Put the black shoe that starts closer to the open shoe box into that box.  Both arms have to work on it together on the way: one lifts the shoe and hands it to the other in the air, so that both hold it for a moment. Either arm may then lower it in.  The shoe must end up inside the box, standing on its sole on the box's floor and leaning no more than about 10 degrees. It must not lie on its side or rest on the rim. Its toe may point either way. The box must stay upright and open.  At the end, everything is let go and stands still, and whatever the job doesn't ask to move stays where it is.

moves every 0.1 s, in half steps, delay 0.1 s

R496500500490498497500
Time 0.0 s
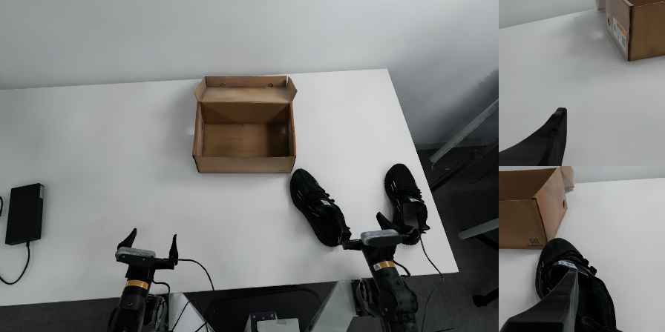C564 R575705306490532594599506509101 L435708296506538592598516487100

R492502498480494495500
R484500497466490492500
R478498499455486489500
R474498500449482487500
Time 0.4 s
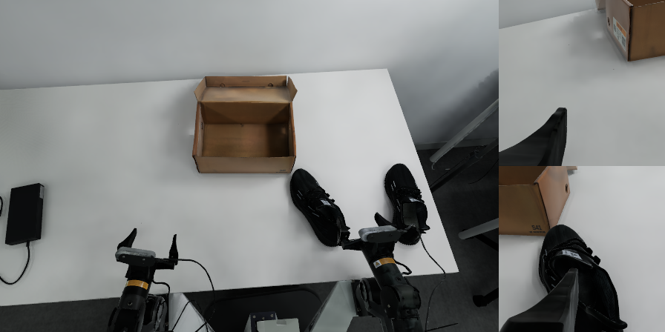C564 R573705305487548587599506512101 L435708296506538592598516487100

R474500500447478487500
R474500502447476487500
R474502504445476489500
R472502506444474493500
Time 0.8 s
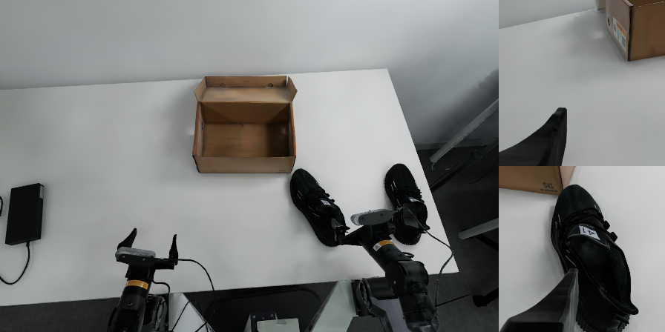C564 R568706305482573566597504523101 L435708296506538592598516487100

R471502508446474495500
R475504511450476495500
R477504511454478497500
R484502507466484498500
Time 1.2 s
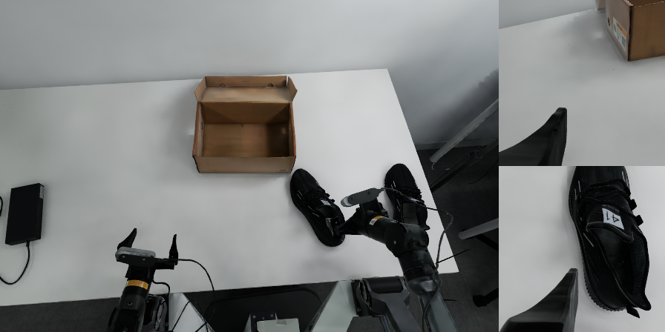C564 R565706307477589539594510533101 L435708296506538592598516487100

R488502503476486499500
R492500502488492501500
R494498502494494500500
R496498502
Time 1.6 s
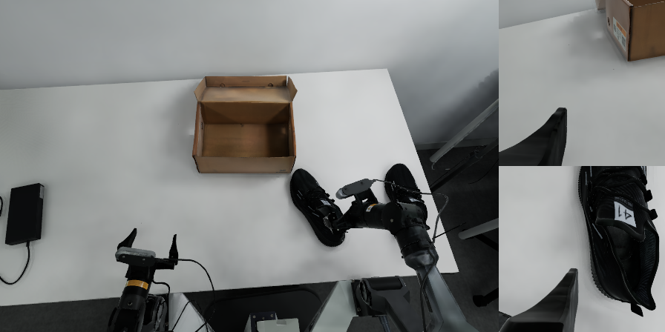C564 R563707307476593529592513536101 L435708296506538592598516487100

R498496504
R498498502
R498498502
hold
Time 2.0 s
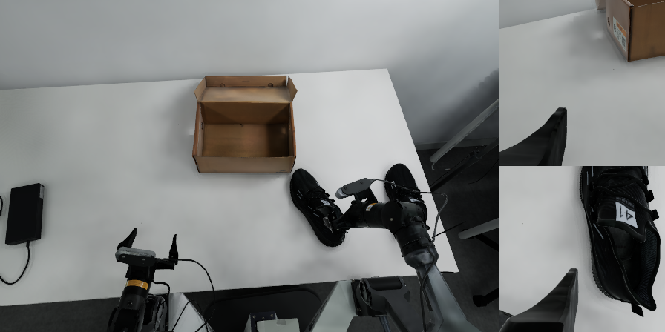C564 R563707307476593528592513537101 L435708296506538592598516487100

hold
hold
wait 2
R500522504498500500500
R502544506494498498500
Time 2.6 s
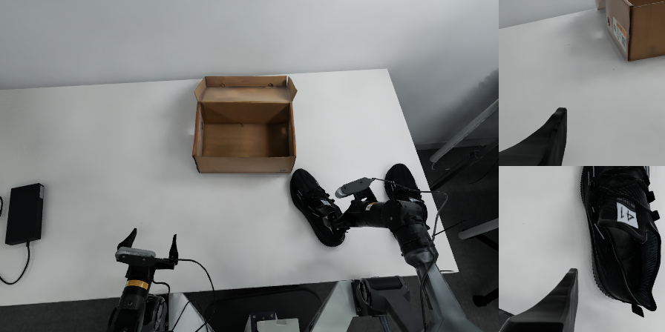C564 R563707308476593527592513537101 L435708296506538592598516487100

R497578512492498498500
R493598518494498498500
R487598519
R485588521
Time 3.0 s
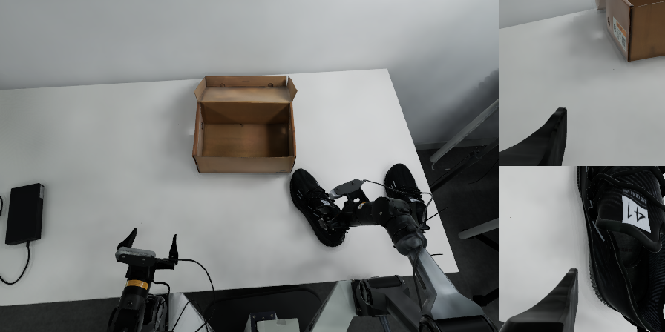C564 R562721310477595521591514539101 L435708296506538592598516487100

R485570519
R487556517
R491538512
R496528506
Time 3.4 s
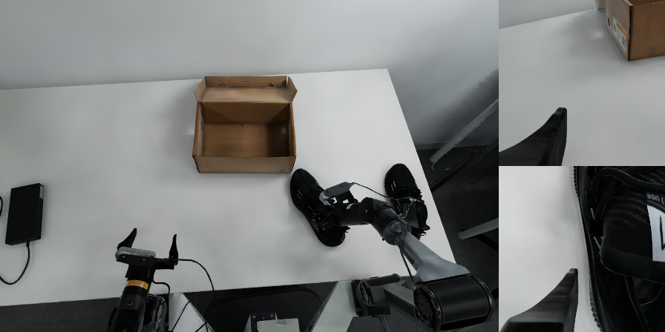C564 R559731313476595522591514539101 L435708296506538592598516487100

R500516500
R502510498
R502508496
R504506496
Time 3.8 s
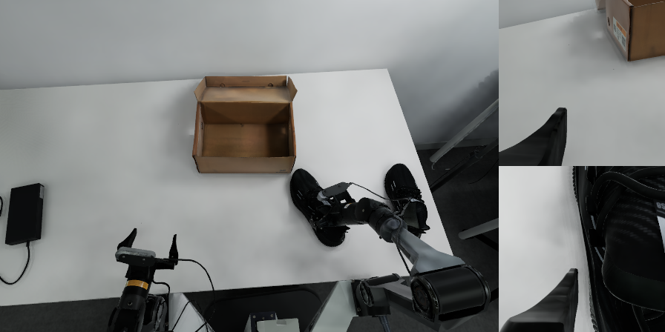C564 R559732313476595522591514539101 L435708296506538592598516487100

R504506494
R504506494
R502504496
hold
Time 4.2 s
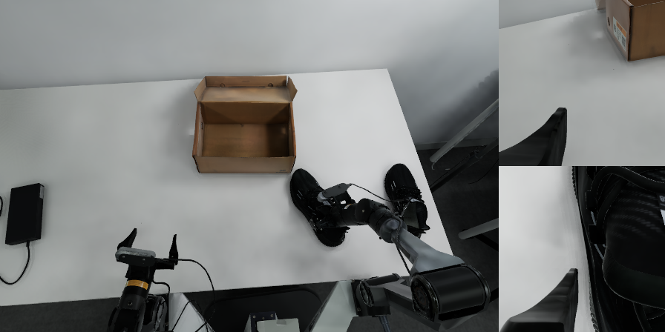C564 R559733313477595522591514538101 L435708296506538592598516487100

hold
hold
R502502500500502500460
R502500500500502500460
R500500500500502500460
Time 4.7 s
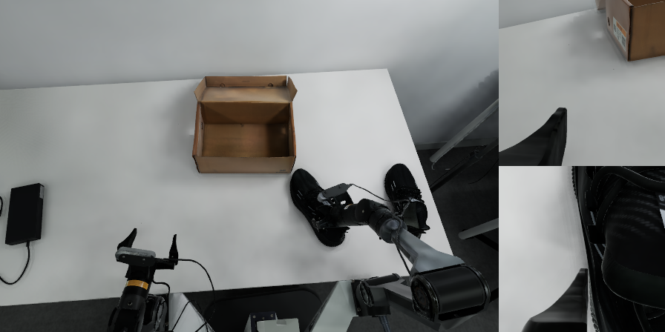C564 R559733313476595522591514538076 L435708296506538592598516487100

R502500500500502500460
R502500500500500500460
R502500500500500500460
R511480489500496498490 L506492500494504506500
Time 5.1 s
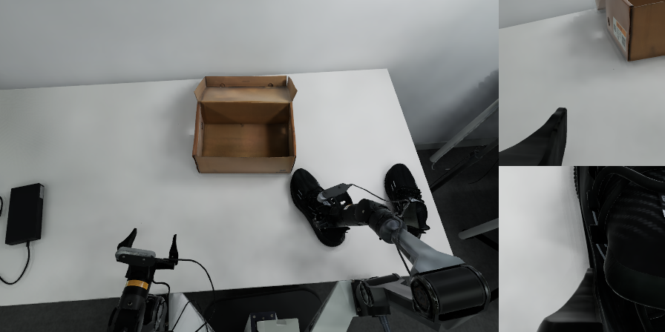C564 R559733313476595522591514538076 L435708296506538592598516487100

R521460477500492498490 L510484501485510511500
R522430465502474496490 L524468503475520519500
R518408463504456494490 L534456506469528524500
R493400480506442492490 L545452511466538526500
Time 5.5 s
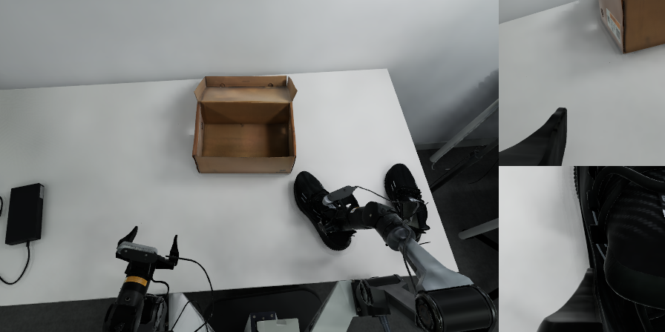C564 R562726307476595519588513546076 L438705297510549587594523477100

R472400498509438490490 L553452513466542526500
R445406521510440493490 L561454520469546522500
R424412534512440493490 L561458522471546518500
R442438527510458497490 L545470519481538511500
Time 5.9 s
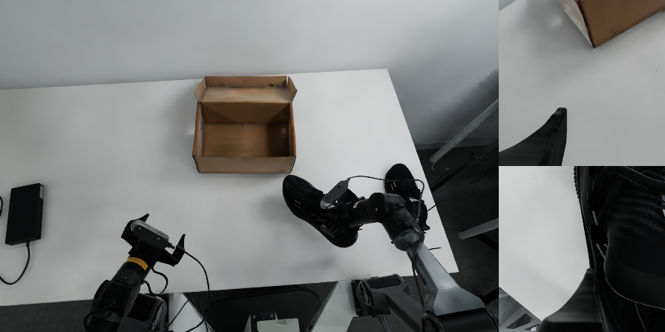C564 R556712308474596514568508573076 L447697299520566572582529450100

R430448534508458496490 L553468523486542505500
R413448543508454496490 L565462528486550505500
R384442557510444495490 L576452538486558503500
R372442563514440497490 L576450542488560501500
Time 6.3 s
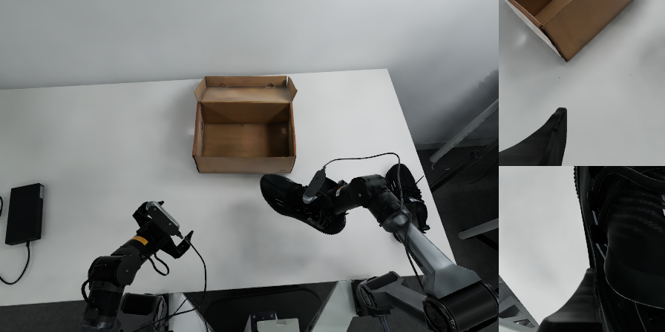C564 R542706315474596510548504587076 L455691304534573559565527429100

R368450560514440499490 L580454545494562498500
R367456556514440499490 L577456547498562496500
R377464547512444499490 L577456549502562492500
R388470540512448501490 L575456550505562490500
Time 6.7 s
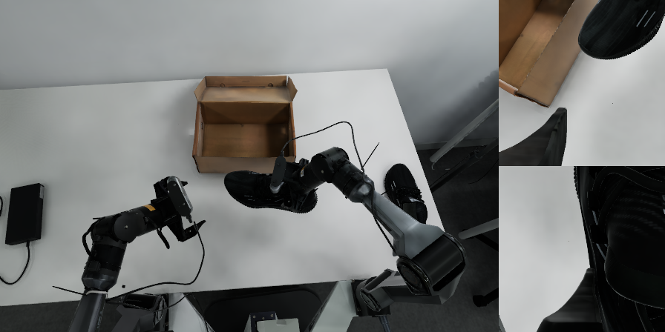C564 R521702325472596506518499598076 L467684312552574542537525410100

R418474527510462501490 L567460548507556486500
R443476519508472502490 L560466544509550486500
R469476508506484502490 L544472531507538486500
R484476503506490502490 L533480520505526490500
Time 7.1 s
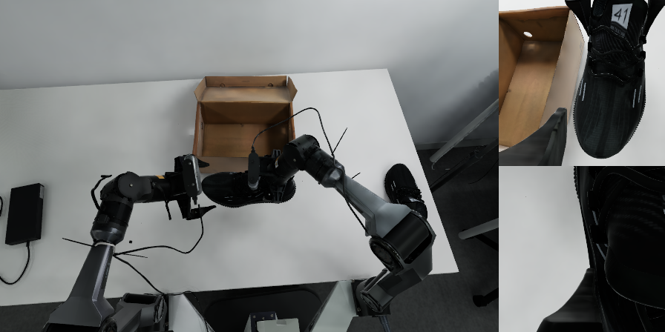C564 R510702328472596504502497600076 L477680321567569528511528405100

R492476502504494502490 L520488509502516492500
R494474504504494502490 L512492503500508496500
R492474504506496502490 L508494500498504496500
R492474502506496504490 L506494498
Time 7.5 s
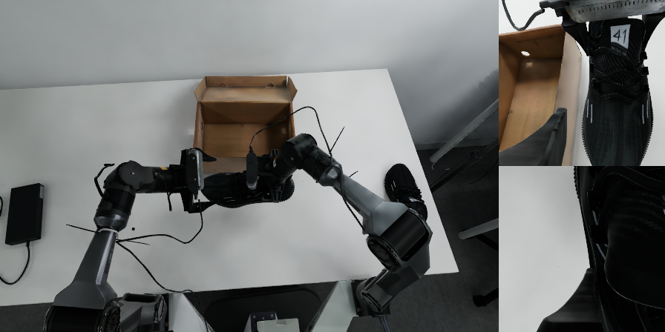C564 R510702329472596504500496600076 L478679322568568526507529405100

R494480502504496504490 L506494498
R498484500 L506494498
R498486500 L504496498
R498492498
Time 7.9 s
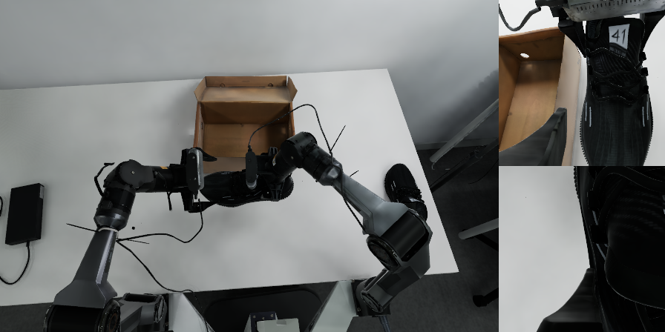C564 R509700329472596505499495600076 L479678322569568525507528404100

R498496498
hold
hold
hold
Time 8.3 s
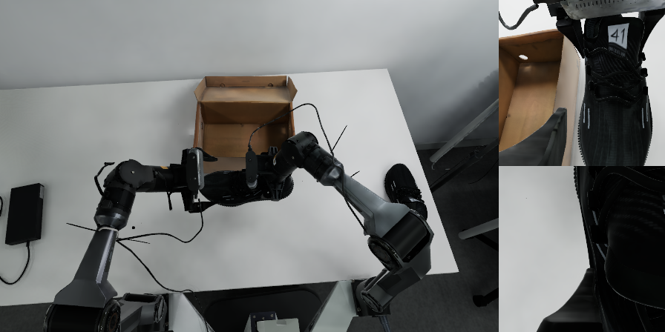C564 R509699329471596505499495600076 L479678322570567524507528404100

hold
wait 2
L512516507496506496500
L523534513492512492500
L543556517490516491500
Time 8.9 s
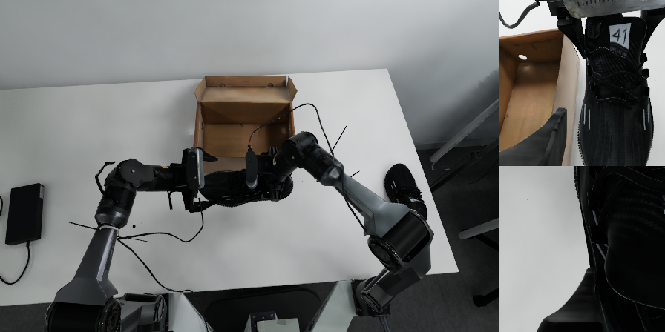C564 R509699329471596505499495600076 L480680323572566522506525403100

L561568518490518491500
L567568514494512494500
L565562514
L553550511
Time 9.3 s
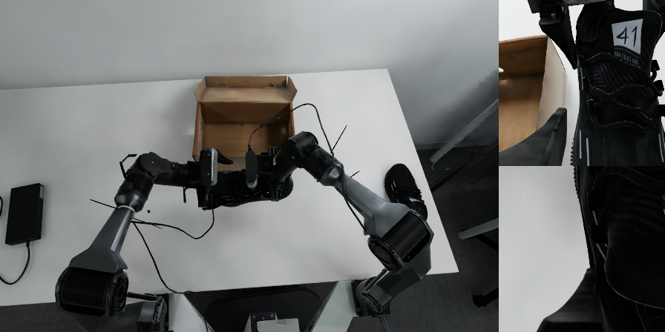C564 R509699329471596505499495600076 L491692325576564512499519402100

L544540509
L530530508
L520522503
L510514501
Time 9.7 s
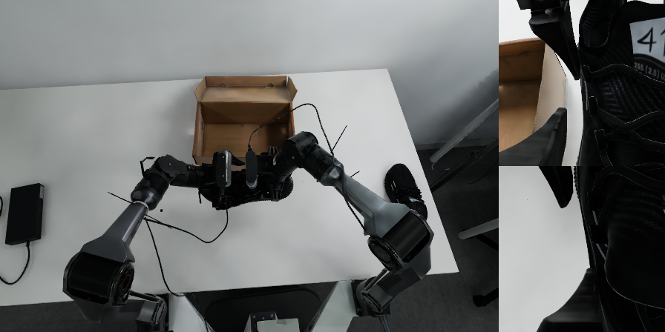C564 R509699329471596505499495600076 L496695327576564513500520402100

L506510498
L502508498502500502460
L502508498502502502460
L502508498502502502460
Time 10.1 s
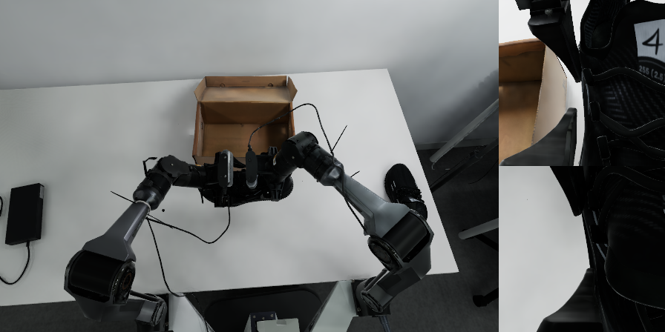C564 R509699329471595505499495600076 L497696327576564512500520402079

L500506500504500502460
L500506500504500502460
L500506498502502502460
L500504500
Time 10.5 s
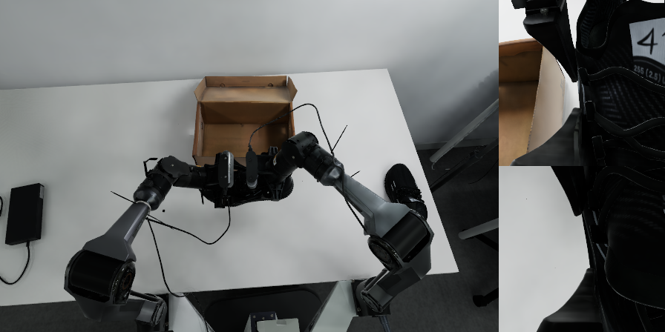C564 R509700329471596505499495600076 L497696326576564512500519402079

hold
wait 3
R500498502500502500526
R498498502500502500526
R498498500500500500521
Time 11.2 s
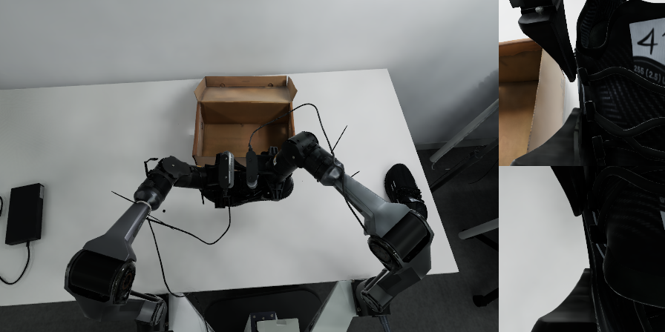C564 R509698329470595506499494600098 L496698327574566513497522402079

R502508500 L502488500
R504512498 L504480500496496494490
R504510498 L504482500496496494490
R504510498 L504482500498496494490
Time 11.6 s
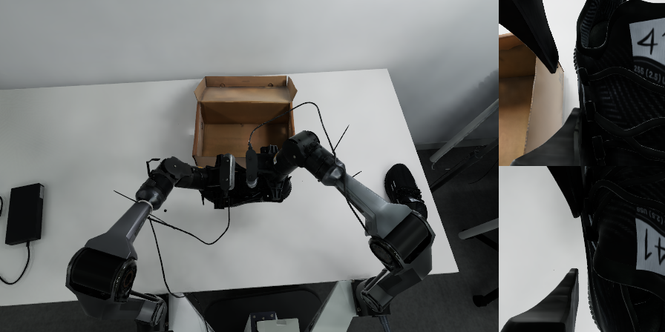C564 R509698329469595506499493600100 L496699327574566512497521402079

R510486497502500498500 L502484500
R518460495504502500500 L502488500
R545422493514506509500 L500492498
R565388490523510515500
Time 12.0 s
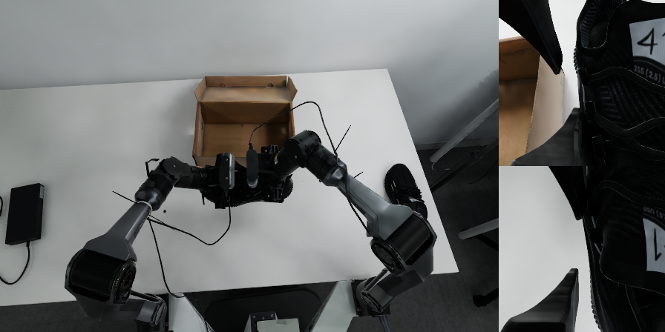C564 R510693328468595507499492600100 L497697326575565513499521402079

R605408486521518511500
R633446482516522505500
R640482478510522499500 L500492526500498500490
R630496477508520498500 L499484550502494502490
